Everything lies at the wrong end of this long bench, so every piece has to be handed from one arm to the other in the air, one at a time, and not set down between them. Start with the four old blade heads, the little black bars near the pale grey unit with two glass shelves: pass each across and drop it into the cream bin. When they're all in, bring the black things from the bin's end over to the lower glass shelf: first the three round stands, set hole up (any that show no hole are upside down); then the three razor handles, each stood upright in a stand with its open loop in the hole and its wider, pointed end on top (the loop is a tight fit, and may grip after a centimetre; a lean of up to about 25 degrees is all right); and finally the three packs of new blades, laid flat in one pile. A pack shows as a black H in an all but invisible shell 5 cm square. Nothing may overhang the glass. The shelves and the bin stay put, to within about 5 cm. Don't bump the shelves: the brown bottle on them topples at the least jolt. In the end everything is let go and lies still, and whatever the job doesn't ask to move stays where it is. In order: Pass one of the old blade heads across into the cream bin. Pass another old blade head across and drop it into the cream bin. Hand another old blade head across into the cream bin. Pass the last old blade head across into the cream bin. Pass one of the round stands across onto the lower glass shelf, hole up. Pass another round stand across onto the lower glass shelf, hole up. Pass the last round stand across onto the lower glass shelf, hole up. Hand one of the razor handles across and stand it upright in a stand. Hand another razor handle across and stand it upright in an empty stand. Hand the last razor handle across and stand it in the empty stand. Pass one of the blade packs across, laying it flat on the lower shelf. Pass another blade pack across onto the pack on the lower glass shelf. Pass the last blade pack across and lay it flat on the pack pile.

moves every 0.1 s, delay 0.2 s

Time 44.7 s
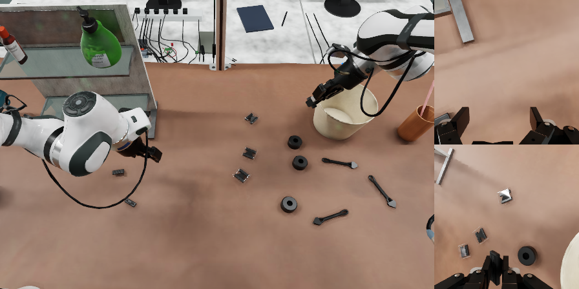C558 R580673397449586499575546547017e627564290 L444697358516597518596489475080e390556274

R550513516509499488490 L455516497493487505500
R549514516509499488490 L456517497493486505500
R549514516508499488490 L458521498493486505500
R548515516508498487490 L460525499493486505500
R545515515507498488490 L464531500493487505500
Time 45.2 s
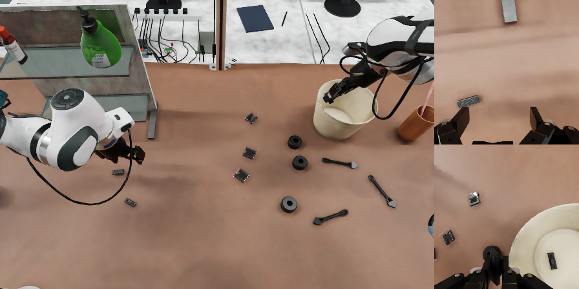C558 R596676405459591511582531549017e629564290 L429703356509599509599492493080e388556275

R539516513507498489490 L470534501494489505500
R531515511505498491490 L478532502496491505500
R523514508503497492490 L485531504497493504500
R518513506502497493490 L491527507498495503500
R514512506501497494490 L494524509499496503500
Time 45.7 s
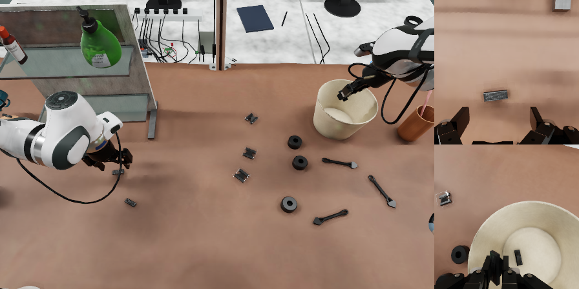C558 R610679410468593521585518549017e630564290 L417710354503600502600496508080e388558280

R513512505501497494490 L496522511500496502500
R512512505500496495490 L496521511500496502500
R510511504500496495490 L497517511501497501500
R508510503500496496531 L498517510501497501500
R507509503500497496531 L499517510502498501500
